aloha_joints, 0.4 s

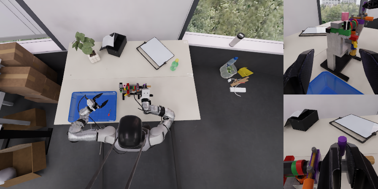R joints -56 -42 36 -40 89 27 -85, 341 -64 231, 98 5 -19, 5 -100 -4, 9. L joints -60 111 -104 -12 -102 -56 -50, 257 219 198, 69 -72 -6, -72 -69 -2, 59. Camera 19 -43 1053, 30 0 -95, 3 -100 1
[-1.048, 1.945, -1.823, -0.214, -1.776, -0.972, -0.879, 0.71, -0.985, -0.738, 0.634, -0.706, 1.561, 0.475, -1.490, 0.11]

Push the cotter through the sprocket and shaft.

[-1.048, 1.945, -1.823, -0.214, -1.776, -0.972, -0.879, 0.72, -0.985, -0.736, 0.636, -0.712, 1.559, 0.475, -1.486, 0.00]
